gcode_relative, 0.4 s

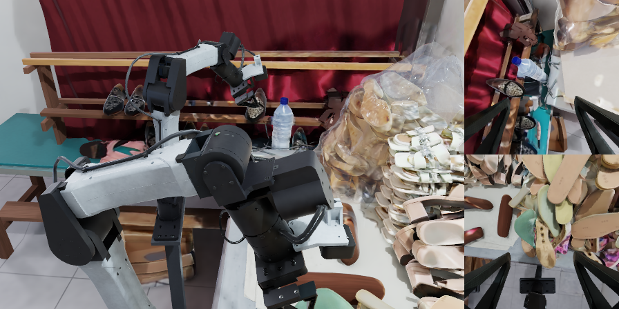R 269 -268 305, 45 2 -89, 0 -100 -3, 98. L 266 571 253, 63 33 -71, 8 -93 -36, 97. Camera 159 -651 763, 2 85 -52, 100 -3 0

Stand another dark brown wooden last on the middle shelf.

T2 G91 G1 X38.5 Y-34.1 Z-3.2 A0.6 B3.3 C-10.4 S98.2
